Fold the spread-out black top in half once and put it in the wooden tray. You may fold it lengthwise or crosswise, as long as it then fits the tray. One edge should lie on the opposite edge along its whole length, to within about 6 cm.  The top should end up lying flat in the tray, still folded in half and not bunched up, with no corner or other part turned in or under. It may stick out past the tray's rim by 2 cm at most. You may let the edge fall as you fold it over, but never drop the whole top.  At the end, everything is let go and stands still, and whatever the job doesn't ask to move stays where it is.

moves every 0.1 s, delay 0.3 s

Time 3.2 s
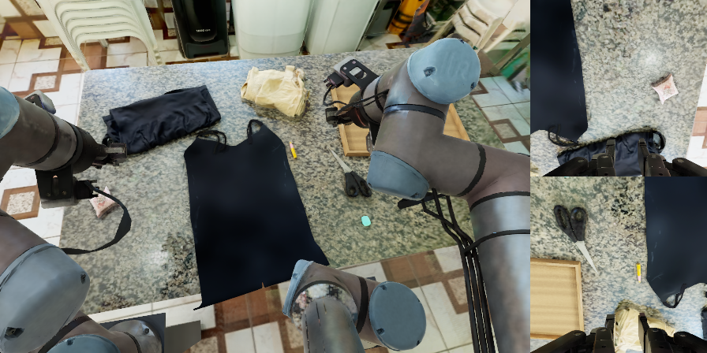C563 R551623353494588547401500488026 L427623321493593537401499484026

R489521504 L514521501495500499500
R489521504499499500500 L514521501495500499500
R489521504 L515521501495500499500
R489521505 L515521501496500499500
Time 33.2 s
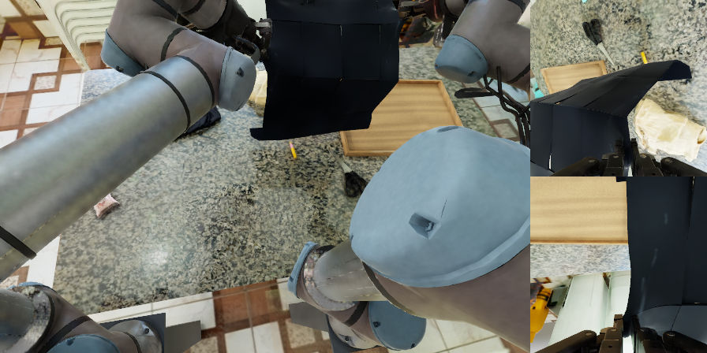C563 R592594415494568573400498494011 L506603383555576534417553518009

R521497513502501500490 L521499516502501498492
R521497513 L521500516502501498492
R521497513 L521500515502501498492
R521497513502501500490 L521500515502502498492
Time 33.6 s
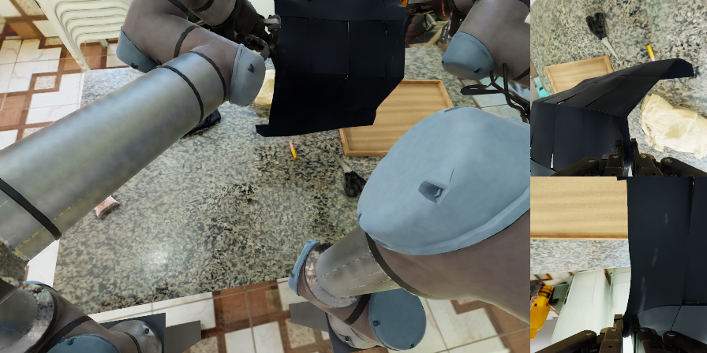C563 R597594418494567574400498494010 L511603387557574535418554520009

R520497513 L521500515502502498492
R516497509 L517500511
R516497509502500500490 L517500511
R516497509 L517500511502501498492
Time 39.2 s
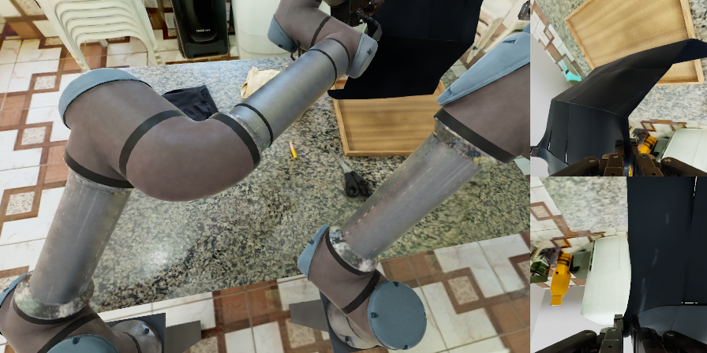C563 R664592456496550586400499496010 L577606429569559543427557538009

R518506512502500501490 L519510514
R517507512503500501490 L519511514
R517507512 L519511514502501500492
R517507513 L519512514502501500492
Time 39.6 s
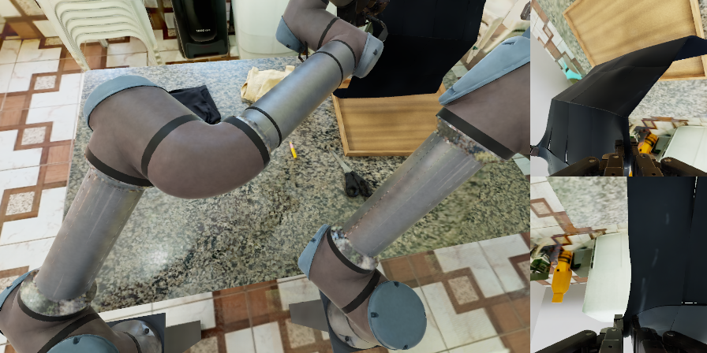C563 R668593459496549587400499496010 L582607432569558544428557539009

R515505511 L516510511
R512509508 L513513508
R510513505 L511516505
R508517503 L509520503
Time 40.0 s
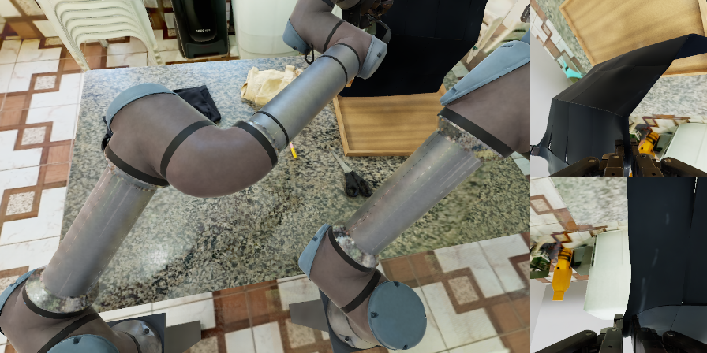C563 R672595462495547588400498496010 L586610436569557545428556540009

R507519502 L509522501
R505516501 L507518501
R503515496499500500490 L506516494499500500492
R502514490497500500490 L504514488497500500492
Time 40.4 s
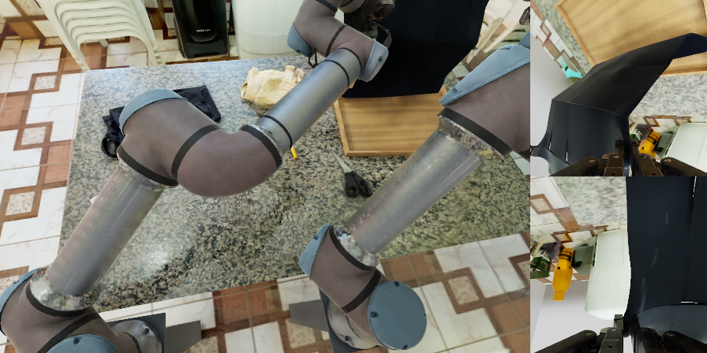C563 R675598464495547588400498496010 L588613437569557545428556541009

R501513485496500500490 L503512483495500500492
R501511482495500499490 L502507478495500500492
R500507482495500499490 L502504479495500499492
R500508481495500499490 L502505478495500499492
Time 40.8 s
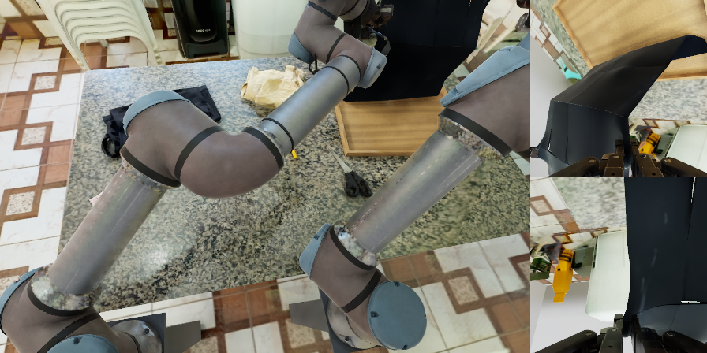C563 R676602463495547588400498496010 L590618437569557544428556540009

R499508481494500500490 L502505477495500499492
R499508480494499500490 L502505476494500499492
R499509479494499500490 L502506476494500500492
R500509478494500500490 L502506475494500500492
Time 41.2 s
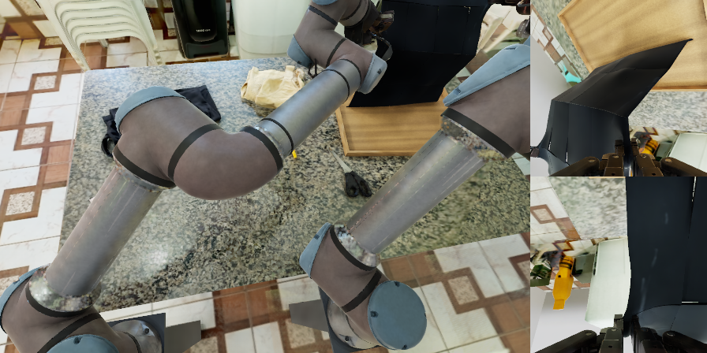C563 R677605459496551586400498496010 L590620432569559542428558538009

R500508480495500499490 L501505478494500500492
R500507480494500499490 L501504478494500500492
R500507480494500499490 L501503477494500499492
R499507479494500500490 L502503476494500499492
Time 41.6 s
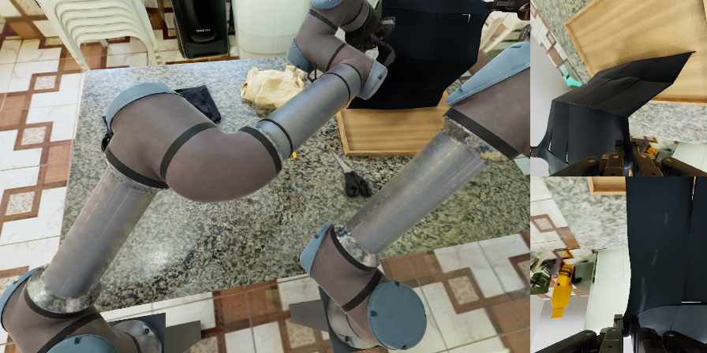C563 R677608454495555583400498495010 L590621426569561539428560535009

R499506478494500500490 L502503475494500499492
R500506477494500500490 L502503474494500499492
R500506477494500500490 L502502474494500500492
R500505479494500499490 L501501477494500500492
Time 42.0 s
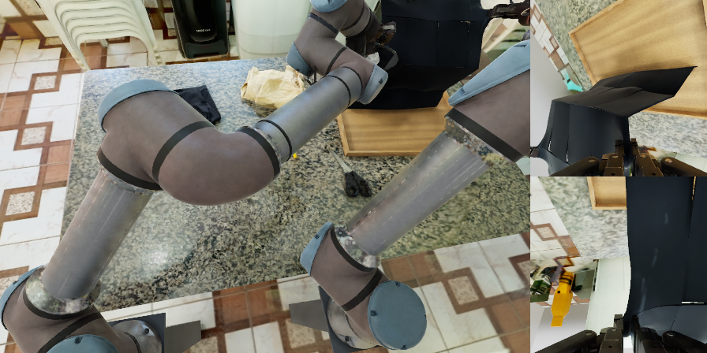C563 R677611450495559580400498495010 L590623421569563536428562532009

R500505479494500499490 L501501477494500500492
R499505479494500499490 L501501477494500500492
R499505478494500500490 L501501476494500500492
R499505477494500500490 L502501475494500499492
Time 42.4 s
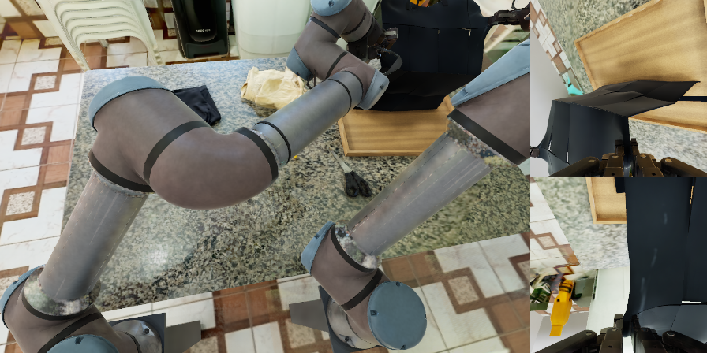C563 R677613445495563577400498495010 L591624415570564533428563528009

R500505477494500500490 L502501474494500499492
R500504478494500500490 L502501475494500499492
R500504479494500500490 L502500477494500499492
R499502484495500499490 L501499482496500500492
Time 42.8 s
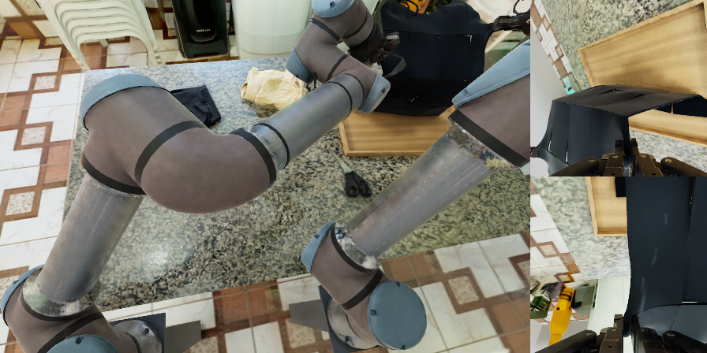C563 R677615440496567574400498496010 L591624410569566529428565525009

R499502485496500499490 L501499484496500500492
R499501486496500499490 L501499485496500500492
R499501486496500500490 L501500485496500500492
R499501486496500500490 L501500485496500500492
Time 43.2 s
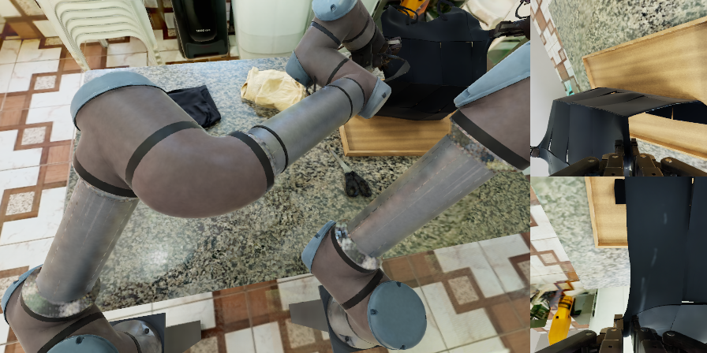C563 R677617435496571571400498496010 L591625405570567526428566522009

R499501487497500500490 L501500486497500500492
R499501488497500500490 L501500487497500500492
R500501489 L501499488
R500500490498500500490 L501499489498500499492
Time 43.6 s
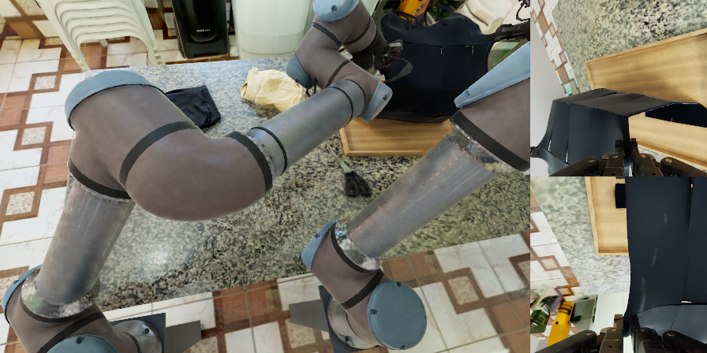C563 R677618432496573568400498496010 L591625402570568524428567520009

R500500491498500500490 L501499490498500499492
R499500491 L501499491
R499499492498500500490 L501499492498500500492
R499499493 L501499492
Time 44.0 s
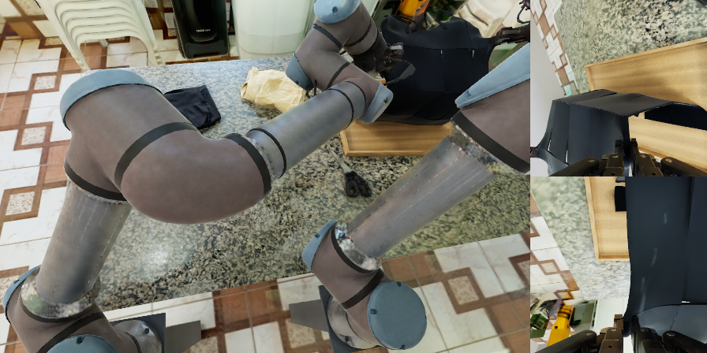C563 R678619430496574567400498496010 L591625399570568523428567518009

R499499493 L501499493
R499499494498500499490 L501499493498500500492
R499498494 L501499494
R499498495 L501499494
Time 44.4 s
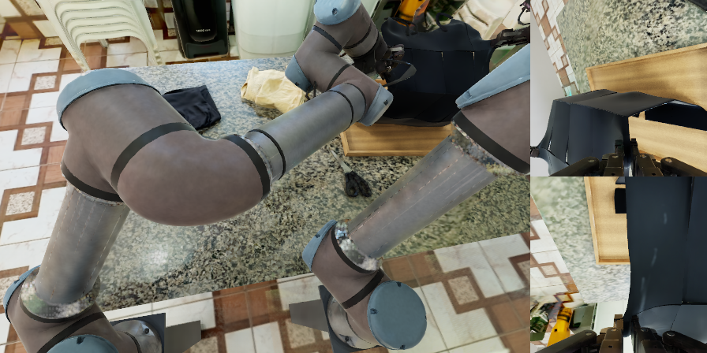C563 R678619428496575565400498496010 L591625397570568522428568517009

R499498495 L501499495
R499498495 L501499495
R499498495499500500490 L501499495499500499492
R499499495 L501498494
